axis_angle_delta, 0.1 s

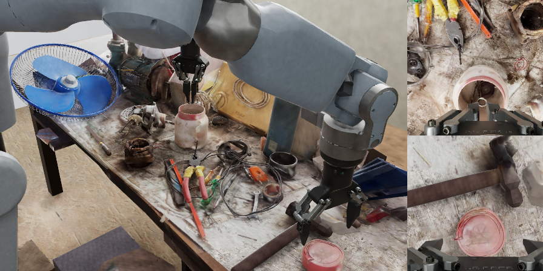R 441 -579 66, 0 0 -100, 97 -25 0, 100. L 523 -76 130, -1 0 -100, -51 86 0, 11. Camera -109 -893 627, 55 66 -51, 77 -64 0

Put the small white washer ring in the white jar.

right position: 0.0 0.0 0.0; rotation: -0.04 0.17 0.98 0.1; gripper: 10.0
left position: 0.2 0.1 0.2; rotation: 0.20 -0.79 -0.59 0.4; gripper: 0.0
